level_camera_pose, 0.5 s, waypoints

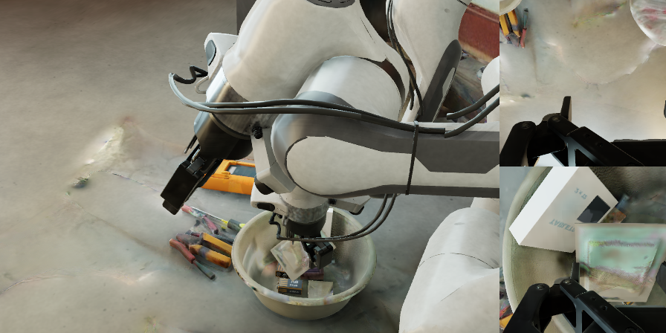R 101 819 882, 5 94 33, 52 26 -81, 76. L -79 494 644, -42 87 25, -47 3 -88, 87. Camera 896, 0 58 82, 100 0 0
R525705470505594533552526419076 L480623411458587525453503412087

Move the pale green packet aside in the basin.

R526702473515584552581520445065
